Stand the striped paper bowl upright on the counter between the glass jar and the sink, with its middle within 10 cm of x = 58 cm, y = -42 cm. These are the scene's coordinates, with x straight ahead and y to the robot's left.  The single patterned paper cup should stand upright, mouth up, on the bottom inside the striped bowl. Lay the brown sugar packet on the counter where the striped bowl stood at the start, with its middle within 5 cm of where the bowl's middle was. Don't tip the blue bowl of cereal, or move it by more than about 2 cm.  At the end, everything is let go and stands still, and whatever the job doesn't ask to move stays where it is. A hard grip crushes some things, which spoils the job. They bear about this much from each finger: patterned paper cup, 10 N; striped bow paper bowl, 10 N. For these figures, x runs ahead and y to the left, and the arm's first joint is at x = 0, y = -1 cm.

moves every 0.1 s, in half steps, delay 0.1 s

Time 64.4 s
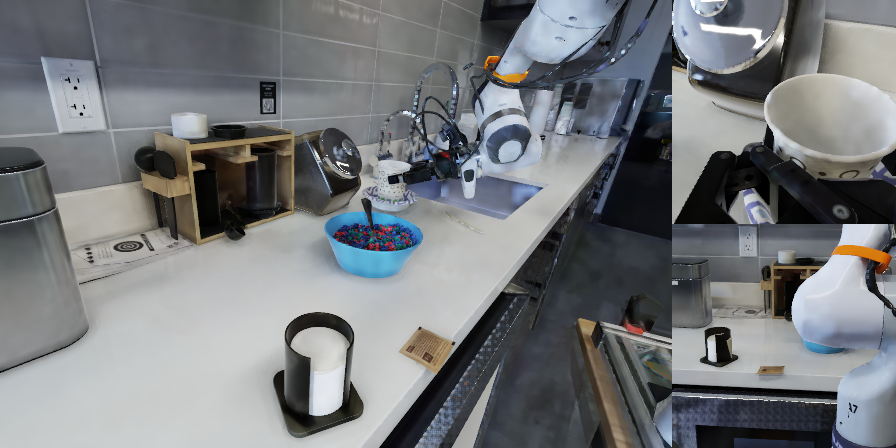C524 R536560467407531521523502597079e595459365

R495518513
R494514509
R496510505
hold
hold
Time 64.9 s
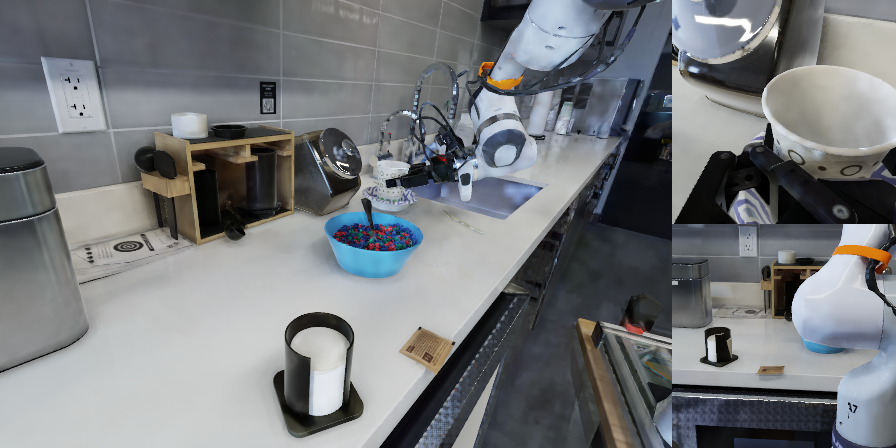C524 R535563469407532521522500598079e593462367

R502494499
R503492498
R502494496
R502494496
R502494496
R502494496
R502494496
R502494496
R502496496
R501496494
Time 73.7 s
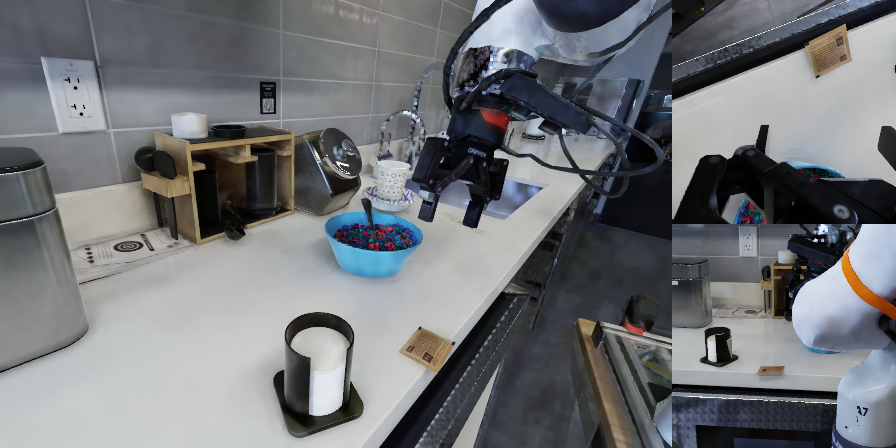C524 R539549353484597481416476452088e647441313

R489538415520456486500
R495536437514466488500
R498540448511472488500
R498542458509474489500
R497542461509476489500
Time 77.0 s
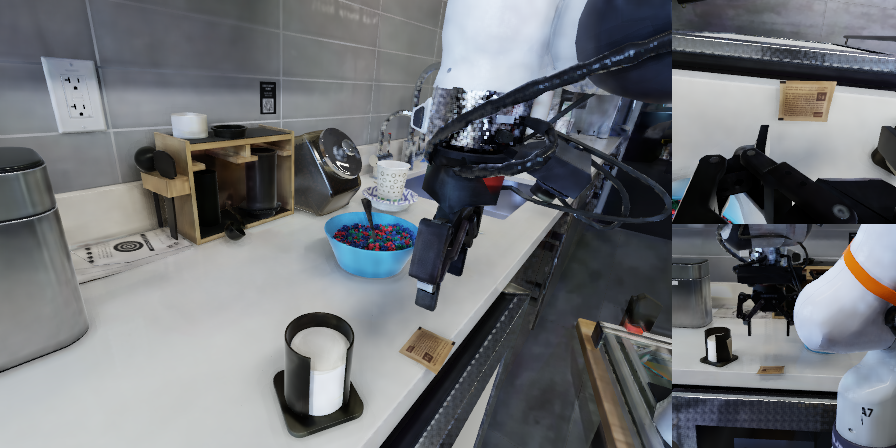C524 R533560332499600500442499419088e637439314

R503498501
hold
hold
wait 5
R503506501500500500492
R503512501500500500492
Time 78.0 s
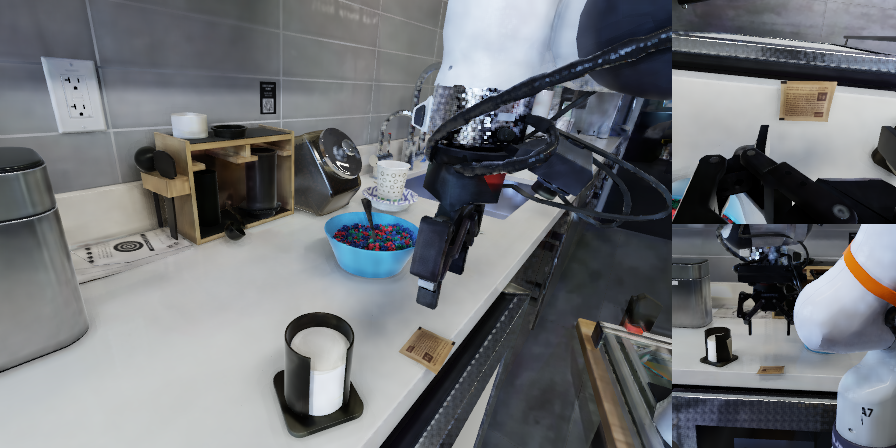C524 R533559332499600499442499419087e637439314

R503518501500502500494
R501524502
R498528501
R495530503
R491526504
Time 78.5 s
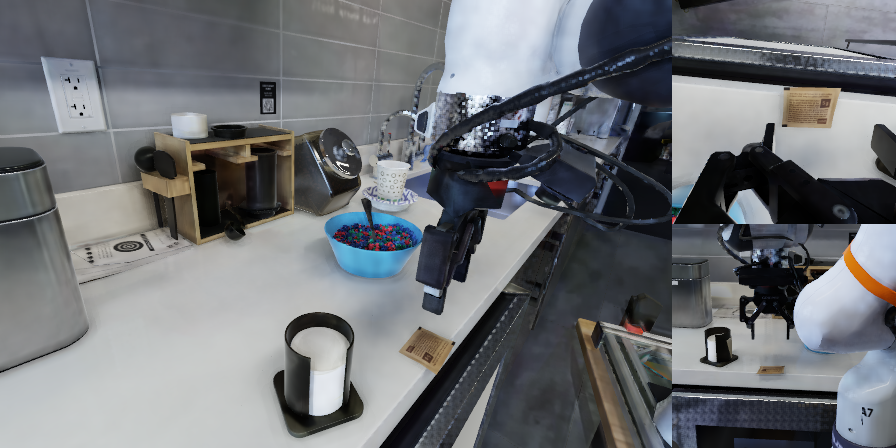C524 R535561332501600499441500419080e637439314

R488528504
R486530505502504503500
R486534505
R486536505
R486536505
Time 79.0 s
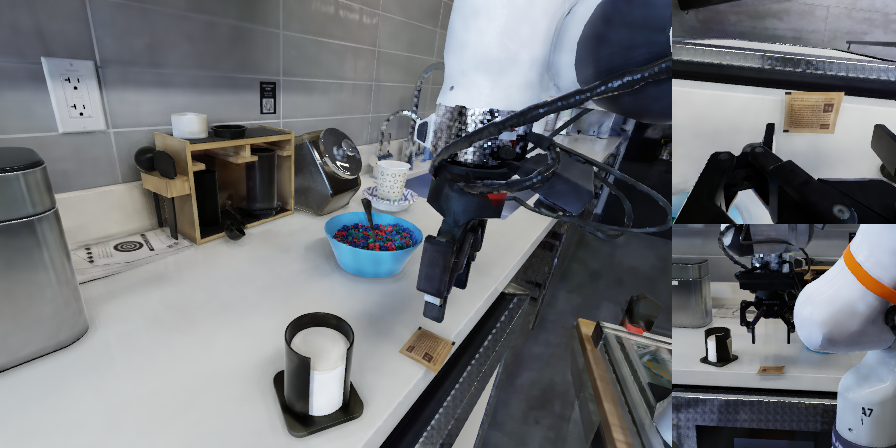C524 R535564332501600499441500419080e635438314

R486536505502506503500
R486530505502506503500
R487530506502506503500
R487532506502506503500
R487534506502506503500
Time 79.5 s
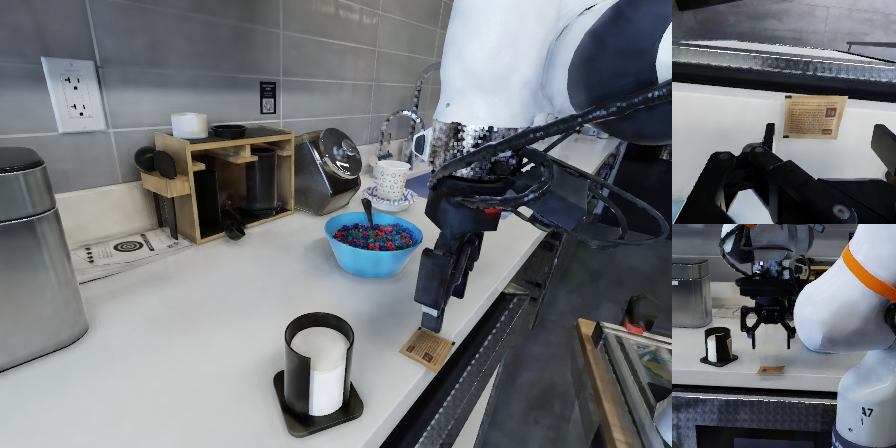C524 R535567332501600499441500419080e633438315

R487536506502506503500
R488536504502506503500
R488536504502506503500
R488530504502506503500
R488530504502506503500
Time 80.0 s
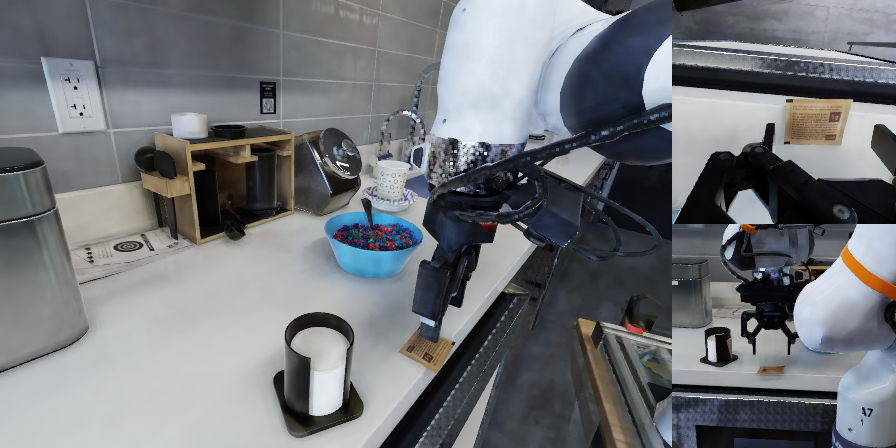C524 R535571332502600498441499419080e630438316

R486532505503506505500
R486534505503506505500
R489536505504504502500
R489536505504504502500
R489536505504504502500
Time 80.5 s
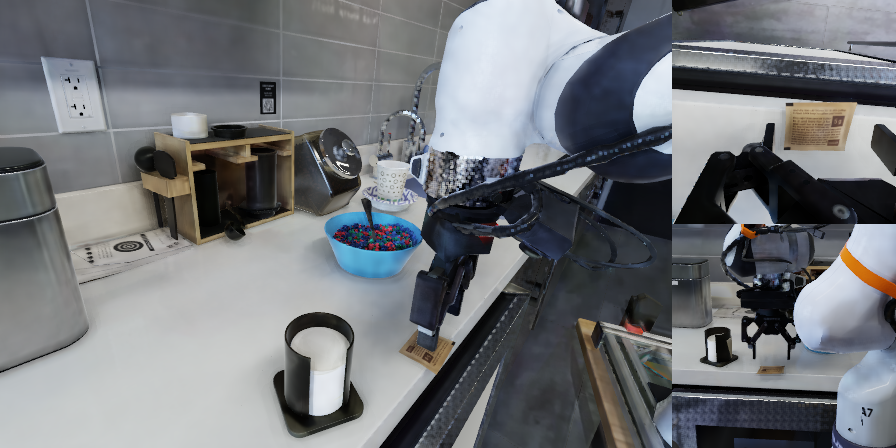C524 R535574332501600498441499420080e627438317

R489530505505504504500
R489530505505504504500
R489532505505504504500
R489534505505504504500
R490530507505504504500
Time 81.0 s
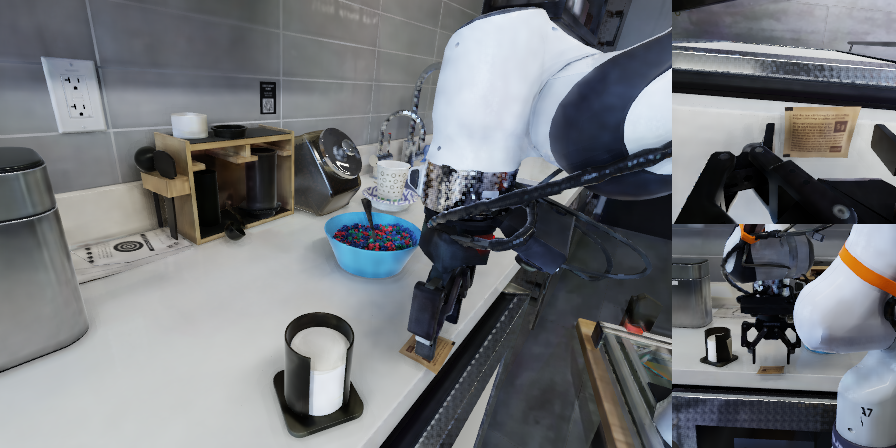C524 R535577332501600498440499420080e624438318

R490528507504504502500
R490526507504504502500
R490526507505504504500
R487528506505502504500
R489530505505502504500
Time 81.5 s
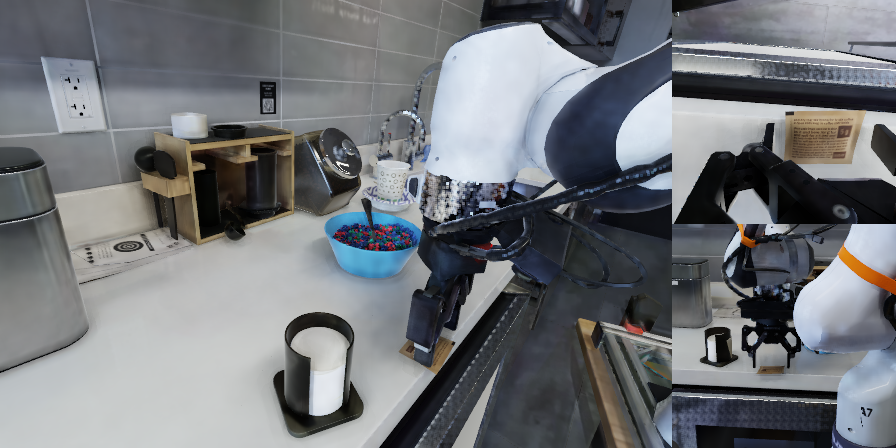C524 R535579332501600497440499420080e622438319

R489530505505502504500
R490530507505502504500
R492530506504504502500
R492528506504504502500
R492528506504504502500
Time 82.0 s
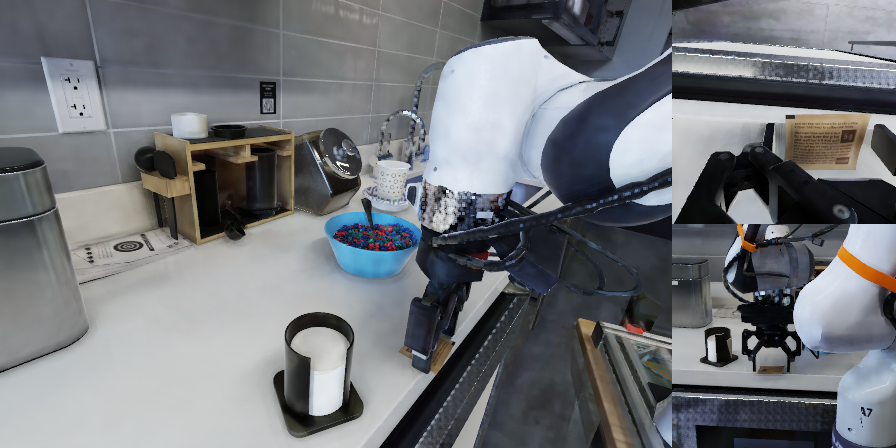C524 R535582332501600497440498420080e619438319

R489524505505502504500
R500500500500500500500
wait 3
R497498502503500501500
R493498505506500501500
R490500507
R489500508
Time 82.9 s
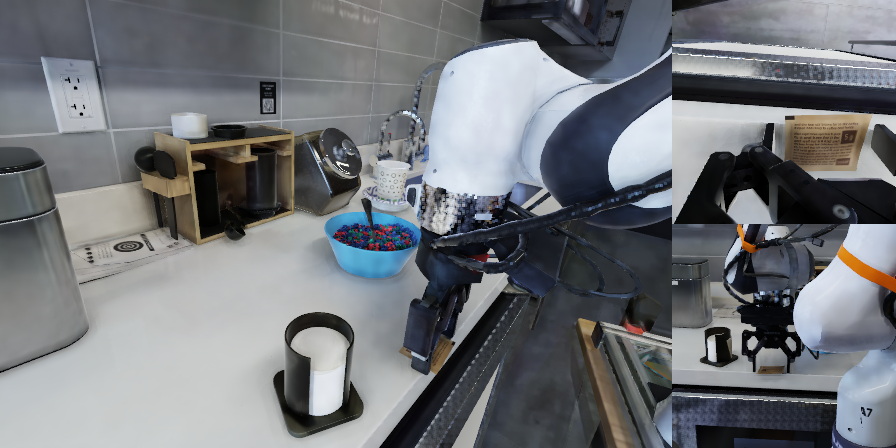C524 R535582332501600497440498420080e619438319

R488500511
R487500509
R489500508
R489502508
R490502507
R490502507
R489502505
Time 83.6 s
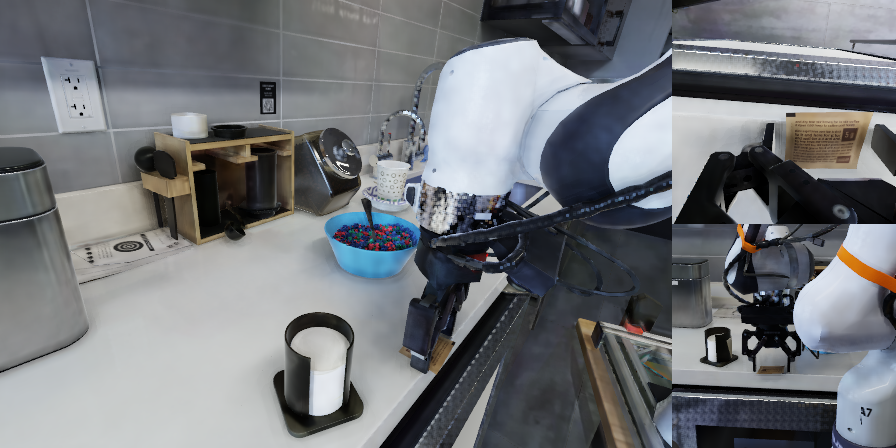C524 R534582333501600498440499420080e619438319

R492504503
R493504500
R496506501
R497506499
R497504499
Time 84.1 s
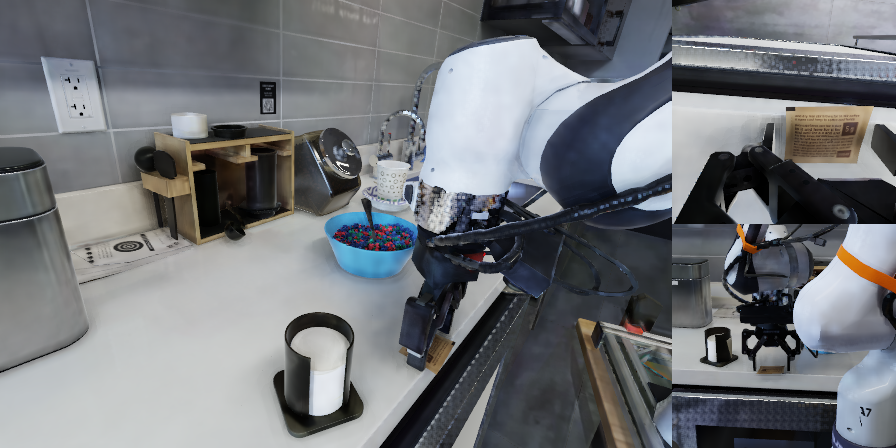C524 R534582333501600500440500420080e618438319

R497504499
hold
hold
hold
hold
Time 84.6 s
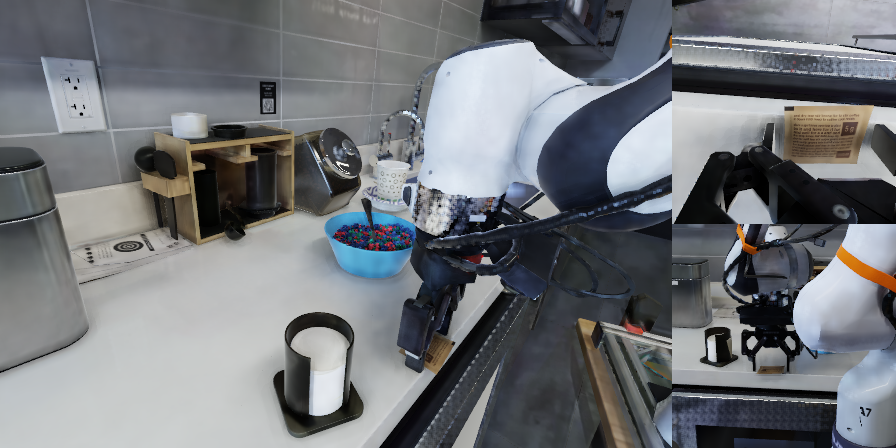C524 R533582333501600500440500420080e618438320

hold
R500498500500500500483
R500498500500500500483
R503498501500500500485
R512504499499500498495
R512506499
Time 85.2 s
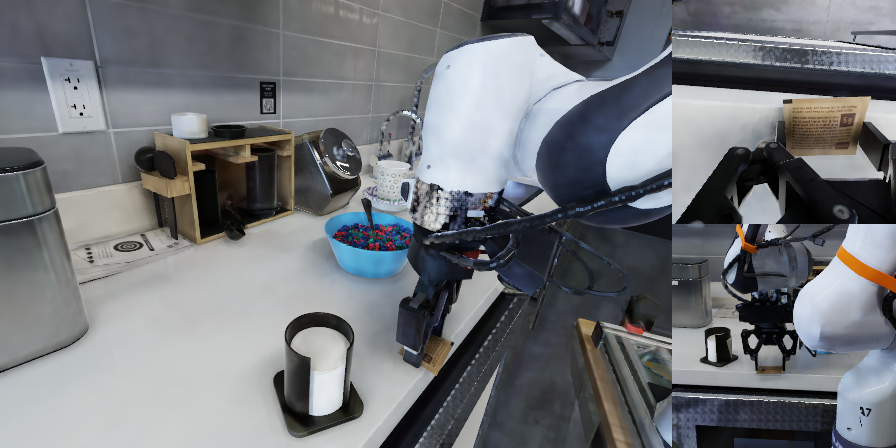C524 R532581333499600500440500420064e618438319

R513506498
R512496499
R510486498
R502474503
R493460507
R485452510
R483448514
R492458510
R503468508
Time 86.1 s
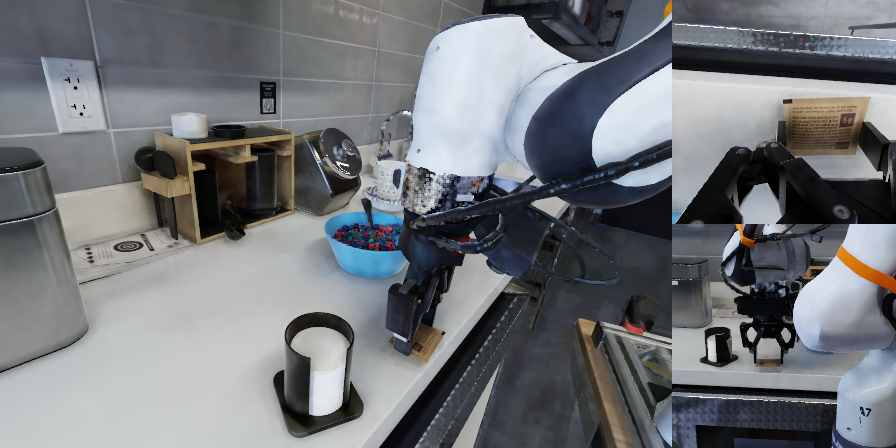C524 R528577334498600500439499421063e619438319

R511478505
R514482503
R514484503
R514484503
R511484502
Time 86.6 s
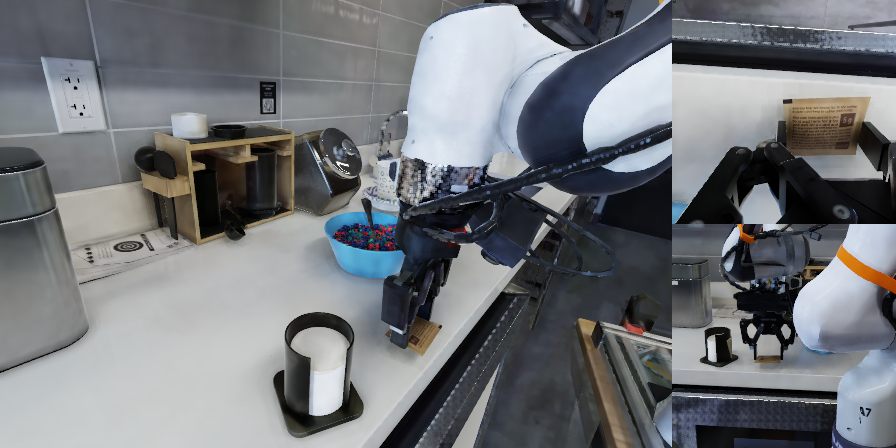C524 R528576335499600500439500421063e619438319

R507488500
R505492497
R502498496
R501502494
R501504494
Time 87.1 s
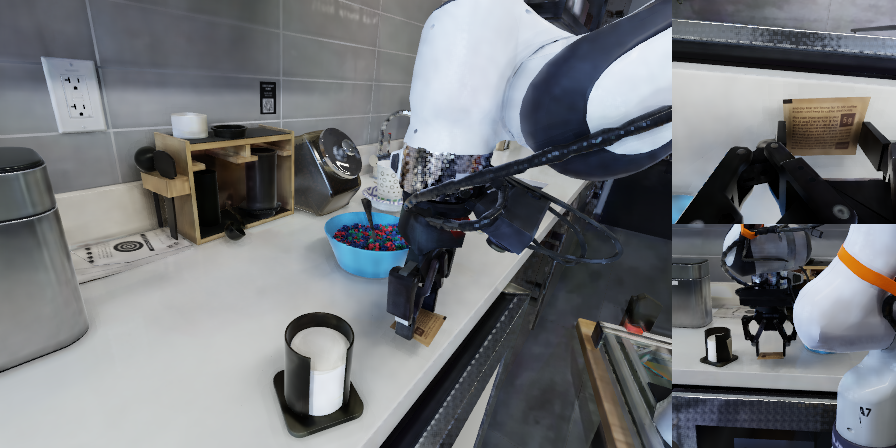C524 R529573336500600500440500420063e622438319

R501504494
R499504496
R501504497
R502504499
R502504499
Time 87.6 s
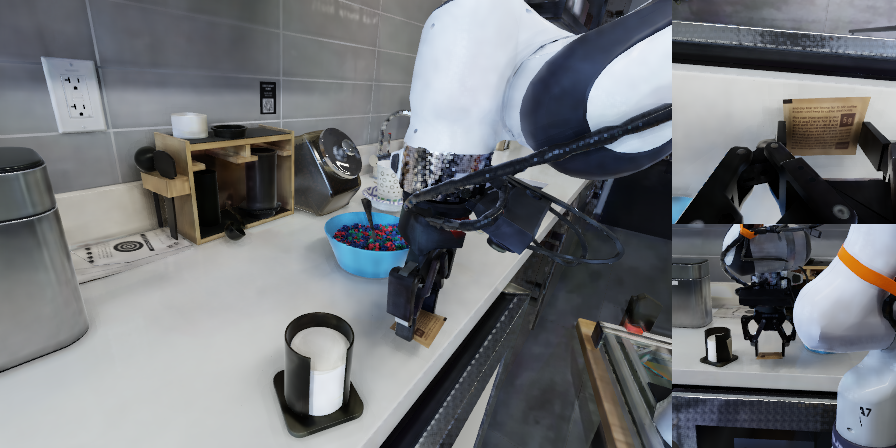C524 R529573335500600500440500420063e621438319

R500504500
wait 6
R483498507
R467492516
R441484527
R419476537
R429482535
R425484540
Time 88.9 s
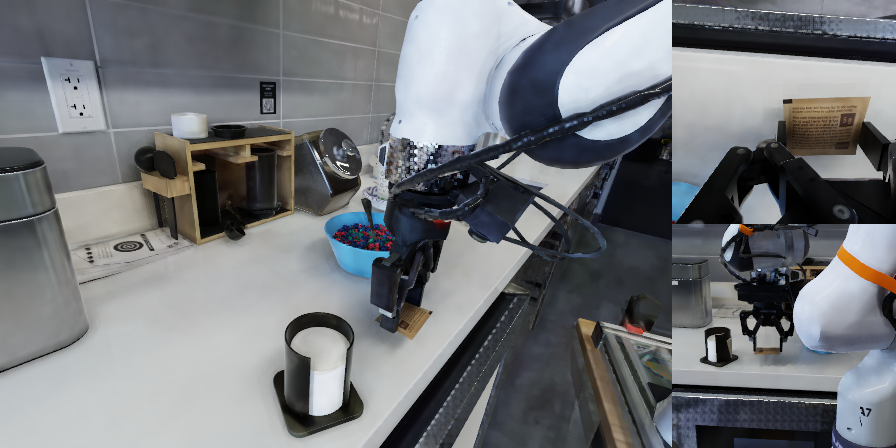C524 R523571337498600499439498421063e618438320

R420484543
R413482546
R403484546
R398490542
R393494538
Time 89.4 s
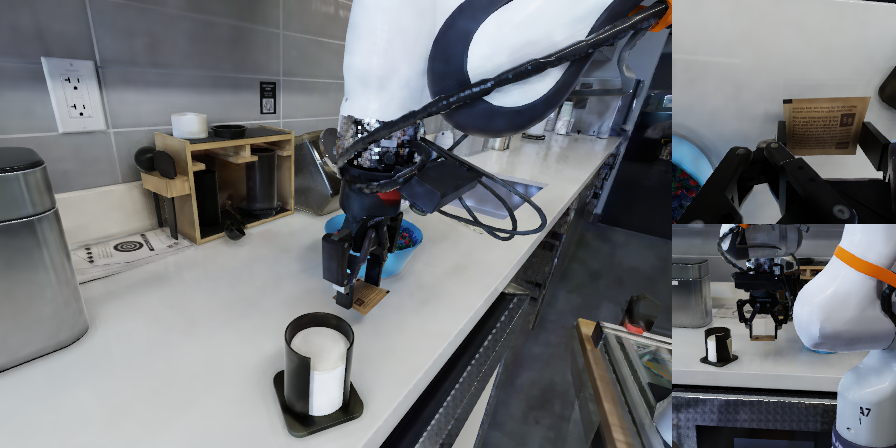C524 R509568342498600498439497421063e609440324

R417500531
R413506526
R410510521504502495500
R400512518504502495500
R417512514504502495500
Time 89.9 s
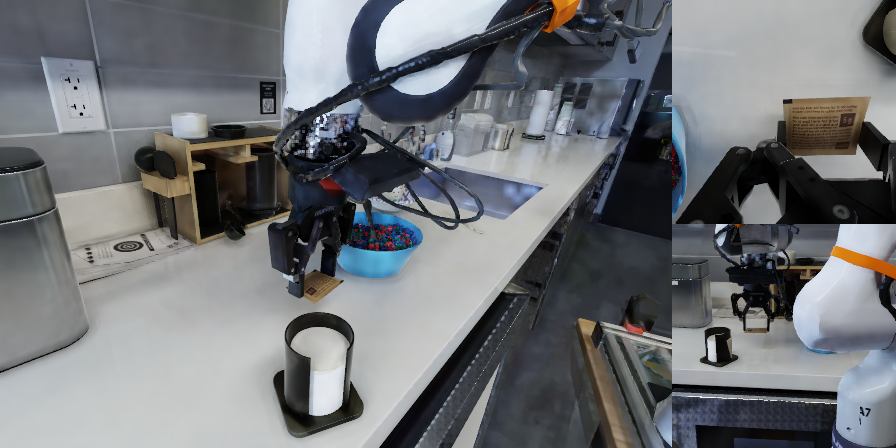C524 R494567346498600498441497419063e597444329

R412516507504504495500
R409518502504504495500
R398520500504504495500
R416516502504504495500
R420524504504504495500
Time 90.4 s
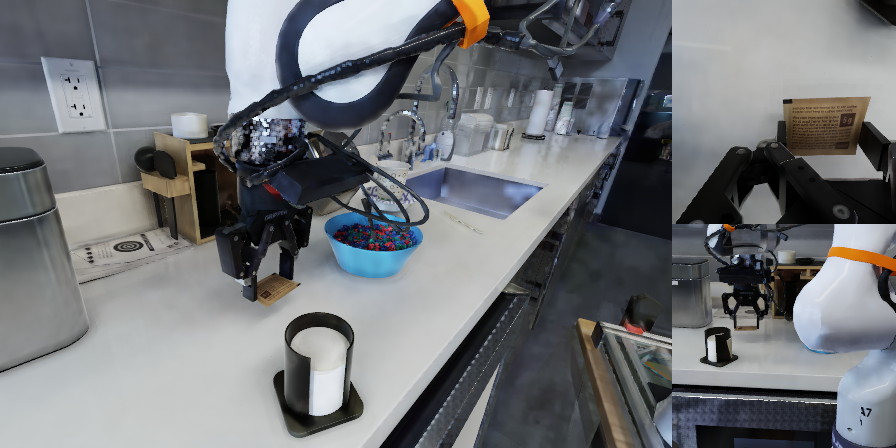C524 R479570345498600498441497419063e586450332

R429526506505504497500
R432528508505504497500
R444524507505504497500
R455524509505504497500
R466524511505504497500
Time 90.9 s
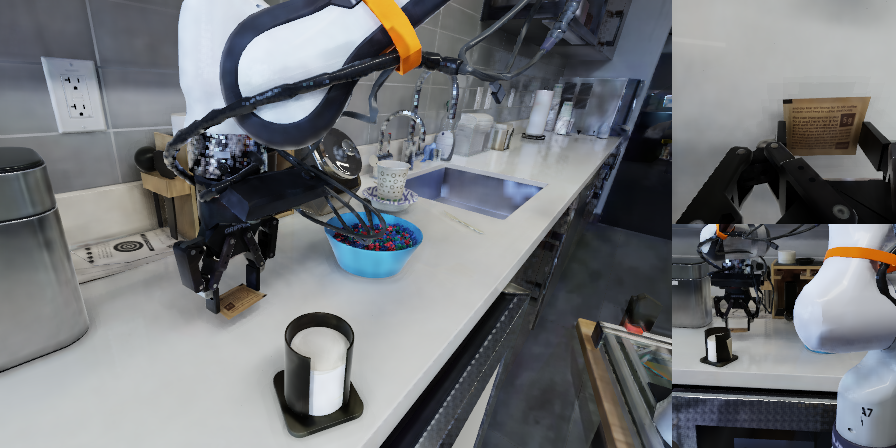C524 R469574344499600497442497419063e576457334

R475524513505506497500
R479522512505506497500
R480520514505506497500
R482514513506504498500
R484514511506504498500
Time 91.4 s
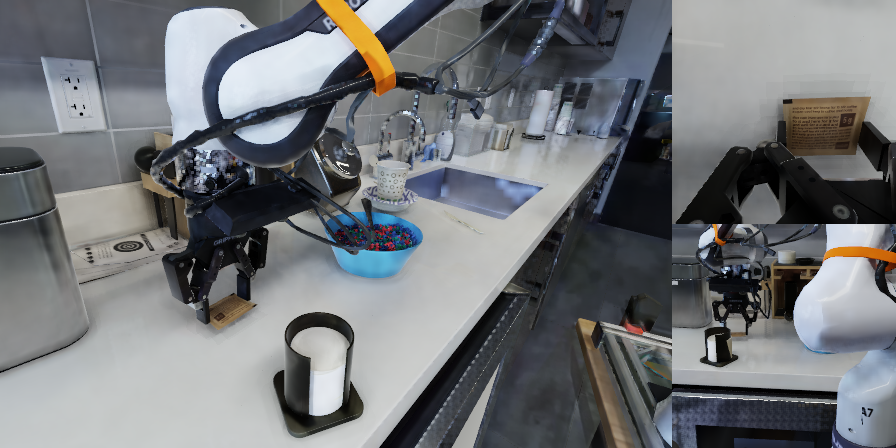C524 R466579344499600497441497419063e573460335

R485516510506504498500
R485514510506504498500
R486510512506504498500
R486506512506504498500
R488504511506504501500
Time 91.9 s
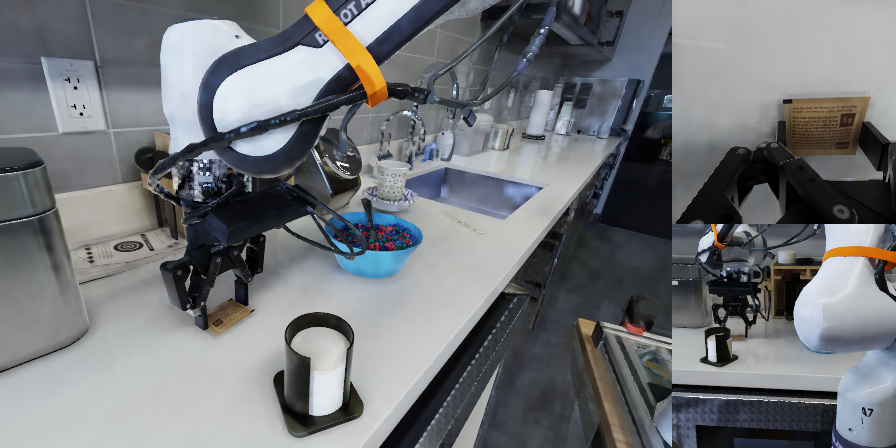C524 R465581344500600497441498419063e571462335

R490502510506504501500
R491502511506504501500
R491502508504504499500
R492502506
R495502503
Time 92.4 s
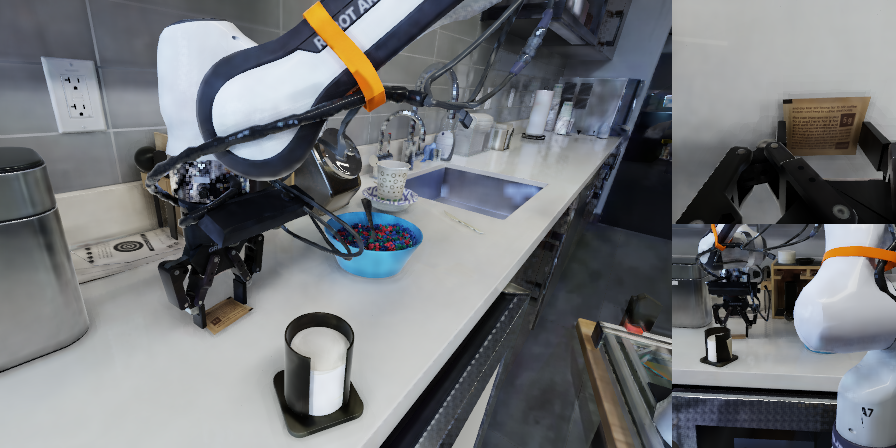C524 R464581346500600499440499420063e570462335

hold
hold
R504500499
R504500499
R504500499
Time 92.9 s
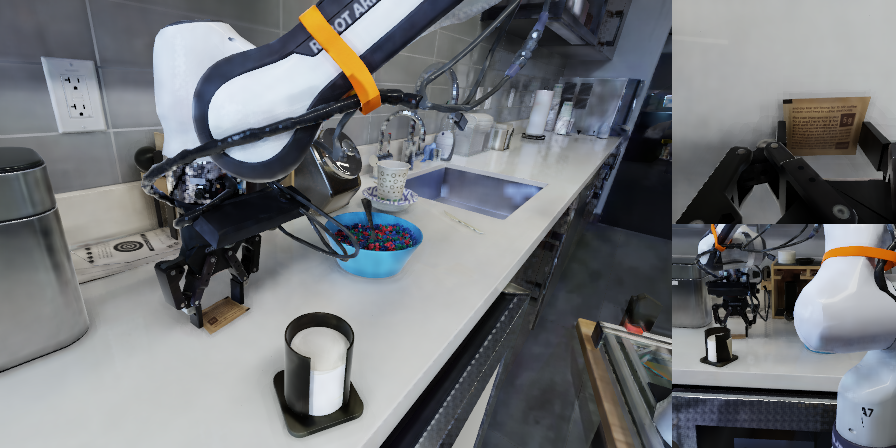C524 R463581346500600500440499420063e570463336

hold
hold
hold
R502500499500500500525
R502498499500500500525
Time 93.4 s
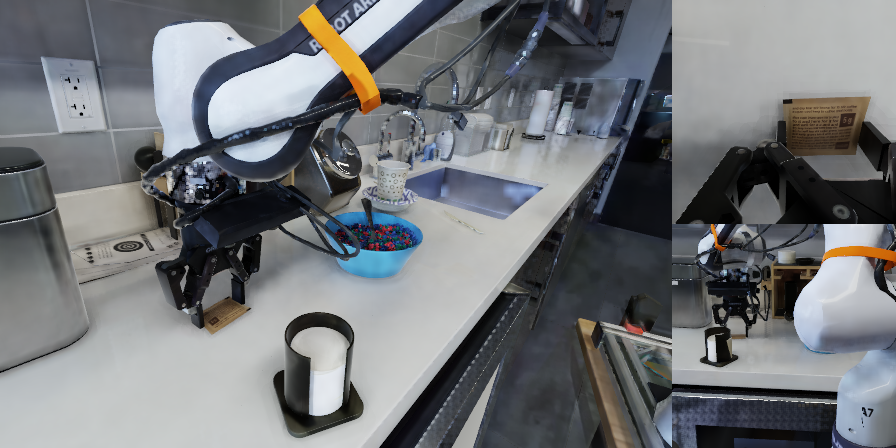C524 R464581346500600500440500420064e570463335

R502498499500500500523
R500498500500500500513
R500484500
R500470500
R503446498
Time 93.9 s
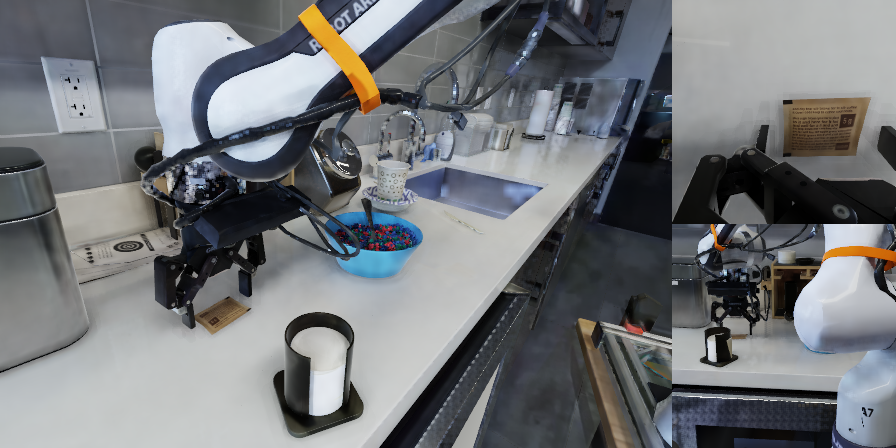C524 R464581346501600500440500420088e570463335

R507426495
R519402492
R529386485
R538386481
R543394475
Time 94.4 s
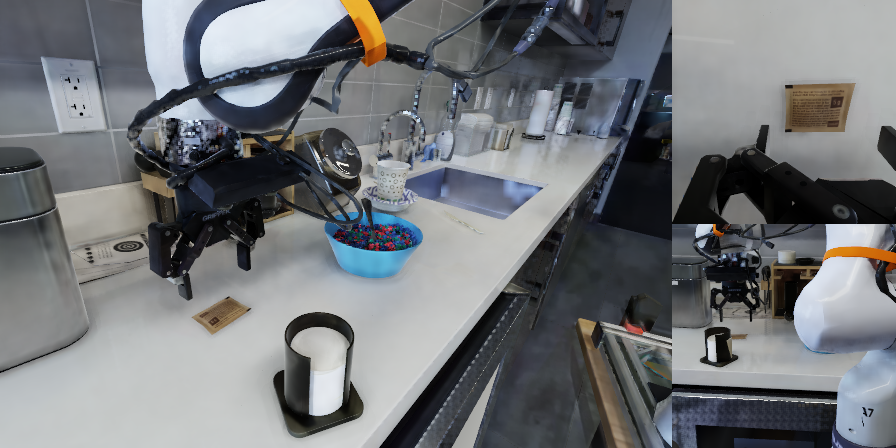C524 R464569346501600501440502420088e574459334

R545414474
R545432474
R538458478
R531478481
R524492486
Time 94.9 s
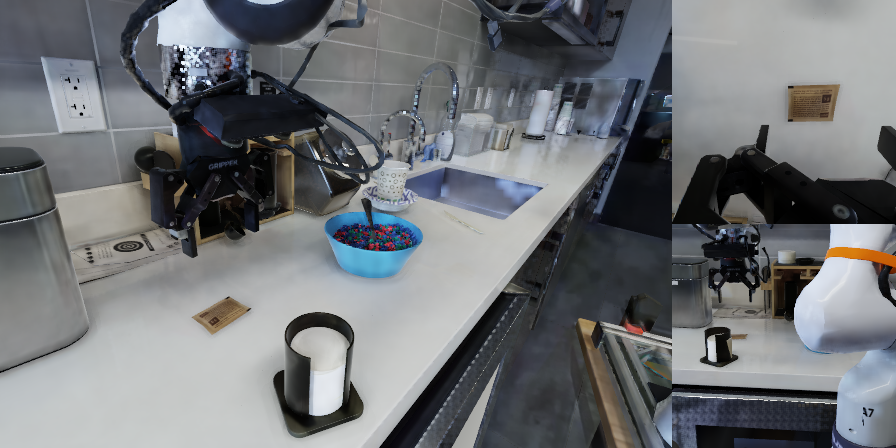C524 R468554344501600502440502420088e581453331

R521498485
R516498489
R508496494
R502494499
R497496502
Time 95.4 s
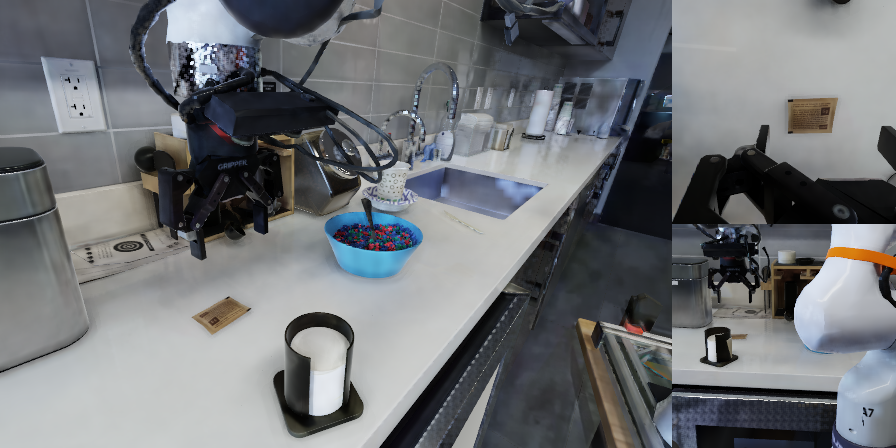C524 R471554342502600500439501421088e583451331

R493500505
R492502503
R492504503
R493504500
R494502499
